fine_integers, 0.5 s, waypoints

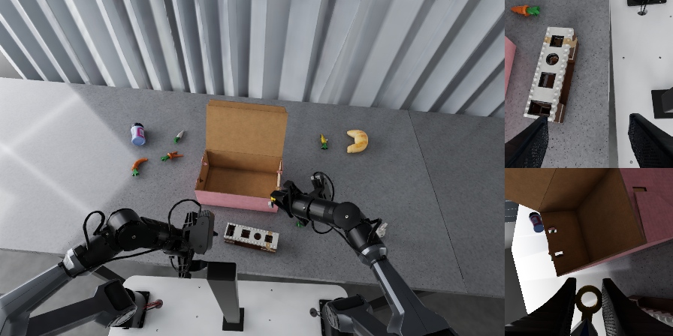R 264 -108 155, 52 66 -54, -35 -41 -84, 20. L 112 58 162, 14 -61 -78, -99 -1 -17, 63. Camera -100 -31 834, 56 -1 -83, 3 -100 3
26370,-10783,15473,-20397,7304,-3710,1967,11184,5783,16162,18496,-19423,8075,6298

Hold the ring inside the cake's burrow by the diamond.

25955,-9084,16284,-19042,8089,-2865,0,13173,-1873,21662,20355,-8934,7966,6384
